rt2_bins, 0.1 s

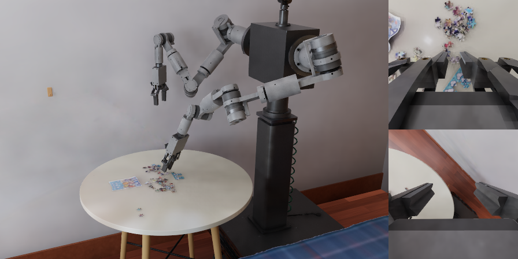R 395 -487 250, 0 -1 -100, -70 -71 1, 74. L 473 -106 35, 25 -33 -91, -82 -57 -1, 22. Camera 980 1678 908, -32 -88 -34, -94 34 0

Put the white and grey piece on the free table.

0 128 128 128 128 128 128 0 127 129 124 128 128 126 135
